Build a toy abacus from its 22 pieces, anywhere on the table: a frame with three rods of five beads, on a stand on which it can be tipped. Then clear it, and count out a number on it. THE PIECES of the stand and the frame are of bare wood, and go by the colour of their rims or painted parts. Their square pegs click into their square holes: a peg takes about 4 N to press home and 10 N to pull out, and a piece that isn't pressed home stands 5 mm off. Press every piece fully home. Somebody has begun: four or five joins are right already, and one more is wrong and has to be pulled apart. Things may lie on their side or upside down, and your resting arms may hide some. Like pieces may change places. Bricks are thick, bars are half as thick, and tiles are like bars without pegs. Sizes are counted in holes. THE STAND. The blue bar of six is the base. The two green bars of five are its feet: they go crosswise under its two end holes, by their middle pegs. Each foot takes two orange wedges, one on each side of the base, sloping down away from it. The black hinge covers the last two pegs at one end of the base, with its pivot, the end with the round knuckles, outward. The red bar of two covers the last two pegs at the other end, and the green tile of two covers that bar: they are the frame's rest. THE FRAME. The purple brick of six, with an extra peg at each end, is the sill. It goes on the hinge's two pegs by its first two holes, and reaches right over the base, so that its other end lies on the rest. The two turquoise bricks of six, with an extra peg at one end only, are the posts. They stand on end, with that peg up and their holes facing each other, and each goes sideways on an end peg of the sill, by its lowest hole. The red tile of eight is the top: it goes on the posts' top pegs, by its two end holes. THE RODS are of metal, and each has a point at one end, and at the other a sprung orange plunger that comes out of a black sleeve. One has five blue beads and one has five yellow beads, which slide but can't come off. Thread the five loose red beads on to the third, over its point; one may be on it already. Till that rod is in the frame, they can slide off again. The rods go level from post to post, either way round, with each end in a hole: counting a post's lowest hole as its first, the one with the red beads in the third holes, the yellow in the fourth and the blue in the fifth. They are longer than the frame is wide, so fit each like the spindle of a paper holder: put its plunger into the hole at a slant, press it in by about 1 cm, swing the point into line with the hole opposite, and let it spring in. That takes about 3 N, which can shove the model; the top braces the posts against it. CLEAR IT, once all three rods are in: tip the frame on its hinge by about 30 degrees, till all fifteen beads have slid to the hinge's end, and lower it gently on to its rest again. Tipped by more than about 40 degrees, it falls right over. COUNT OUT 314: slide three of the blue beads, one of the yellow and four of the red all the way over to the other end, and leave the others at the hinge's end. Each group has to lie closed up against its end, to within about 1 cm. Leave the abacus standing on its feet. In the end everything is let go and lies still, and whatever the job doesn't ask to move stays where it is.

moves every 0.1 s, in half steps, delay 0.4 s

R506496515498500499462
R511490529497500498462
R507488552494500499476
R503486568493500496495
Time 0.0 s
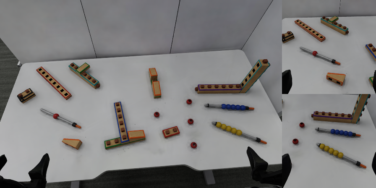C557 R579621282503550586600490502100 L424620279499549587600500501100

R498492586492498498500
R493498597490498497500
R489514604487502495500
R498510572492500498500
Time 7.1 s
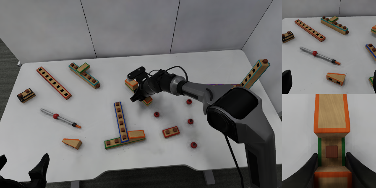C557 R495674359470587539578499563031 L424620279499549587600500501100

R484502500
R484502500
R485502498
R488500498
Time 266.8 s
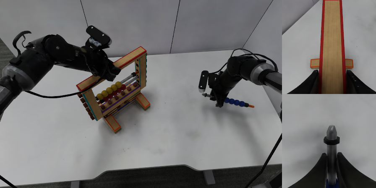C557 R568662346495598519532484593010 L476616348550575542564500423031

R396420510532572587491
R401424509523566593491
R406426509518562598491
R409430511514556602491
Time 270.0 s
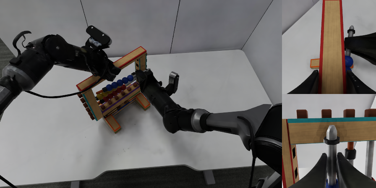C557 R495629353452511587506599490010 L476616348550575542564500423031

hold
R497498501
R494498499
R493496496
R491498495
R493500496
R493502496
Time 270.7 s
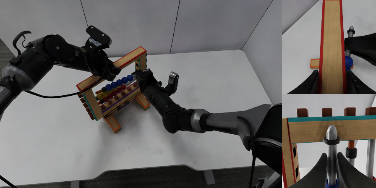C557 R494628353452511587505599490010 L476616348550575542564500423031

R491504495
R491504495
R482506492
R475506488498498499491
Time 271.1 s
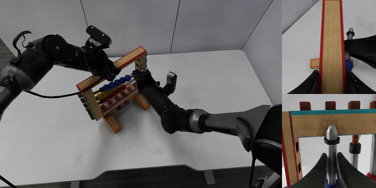C557 R493627352451510587505599491010 L476616348550575542564500423031

R470506488
R474506490
R478504490
R483504490
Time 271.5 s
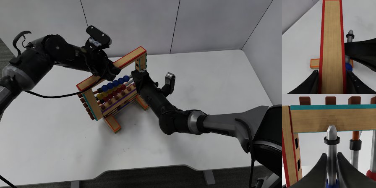C557 R491627351452511587505599491010 L476616348550575542564500423031

R490504494
R489504496
R489504496
R489504496
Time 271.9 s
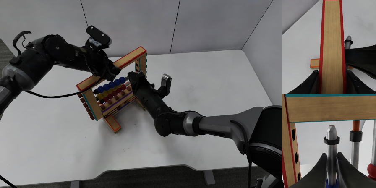C557 R488628350452511587505599490010 L476616348550575542564500423031

R493502496
R495502497
R497502498
R497502498
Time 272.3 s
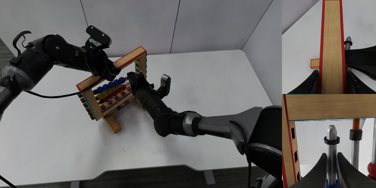C557 R488628350452511587505599490010 L476616348550575542564500423031

R497502498
hold
hold
R497502505498492499491
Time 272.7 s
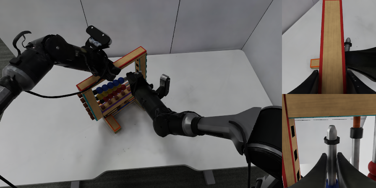C557 R487628349452511587505599490010 L476616348550575542564500423031

R495502513498488499491
R493502517498484499491
R488502516498484499491
R488502516498484499491
R489504515497484501491
R489504515497484501491
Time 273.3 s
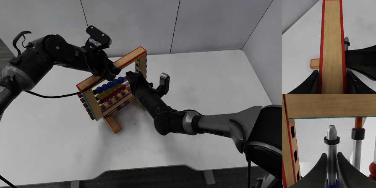C557 R487628351449511585506599491010 L476616348550575542564500423031

R490504513497486501491
R493502508498490499491
R497502505498492499491
R507502508
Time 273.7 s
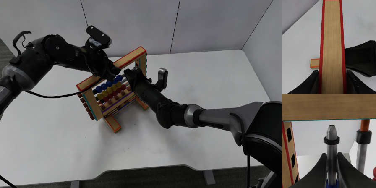C557 R485628353442511581507599491010 L476616348550575542564500423031

R516502512
R520502514
R520502514
R516502509
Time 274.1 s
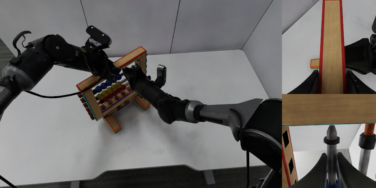C557 R484628355438511577507599491010 L476616348550575542564500423031

R511500504
R511500504
R513500505
R513500505
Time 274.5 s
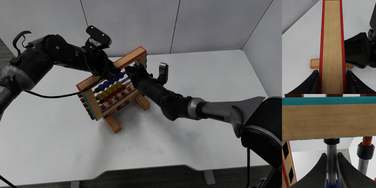C557 R485628357436512576507599491010 L476616348550575542564500423031

R513500505
R510500503
R508500502
R508500502
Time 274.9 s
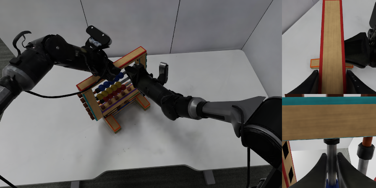C557 R485628357436512576508599491010 L476616348550575542564500423031

R508498502
R507496504
R504494505
R503496504
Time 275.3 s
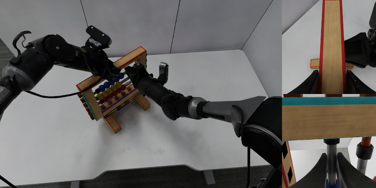C557 R485628356436512575508599491010 L476616348550575542564500423031

hold
hold
R500498500501502503514
R500498500501502503512
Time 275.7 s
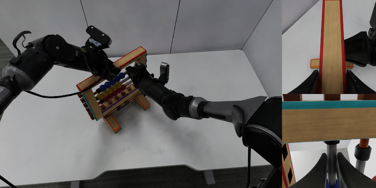C557 R486628357436512576508599490010 L476616348550575542564500423031

R500498500502500501509
hold
hold
hold
hold
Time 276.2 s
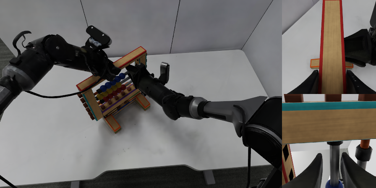C557 R486628357436512576507599491022 L476616348550575542564500423031

hold
hold
hold
R515502477
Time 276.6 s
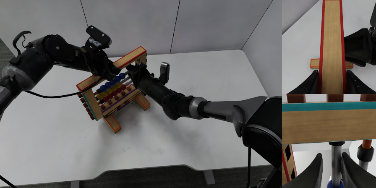C557 R486628357436511576507599491022 L476616348550575542564500423031

R531498453
R544494438498498499500
R550492436
R544492442 L495498497501500498490
R538492448 L490494497504498497490
R521494466 L484492491506498494490
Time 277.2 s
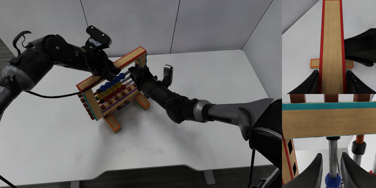C557 R490628353436512576507599491022 L476616348550575542564500423031

R508496482 L477488487509498492490
R500498491 L469484478512500486490
R498500495 L461480471514498483490
R497500496 L452478466517498482490
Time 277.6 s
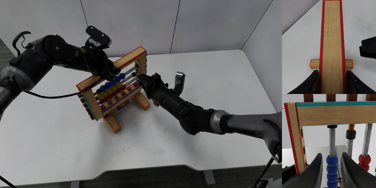C557 R498626344436512576508599491022 L476616348551575543564500423031

L449478464518498480490
L446480461519500479490
L446482458522500478490
L447484456522500478490
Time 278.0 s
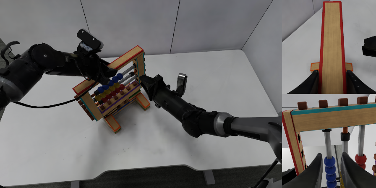C557 R498626343436512576507599491022 L473614345557567548564500423031

L447486456522500478490
L451490461521500480490
L454492463520498481490
L461494467518498485490
